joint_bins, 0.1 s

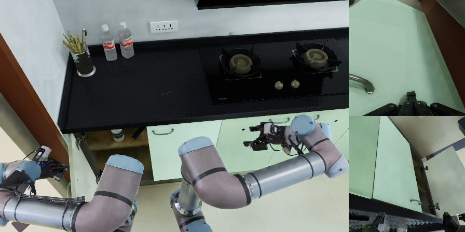R joints 13 -85 87 -43 -56 -144, 351 -435 51, 40 73 -55, -83 55 13, 88. L joints -19 -81 -115 -103 58 137, 353 361 -75, 37 -57 -73, 84 55 0, 0. Camera -262 -51 1083, 59 -7 -80, -11 -99 0

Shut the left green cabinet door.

128 128 128 128 128 128 254 126 131 126 130 128 123 0
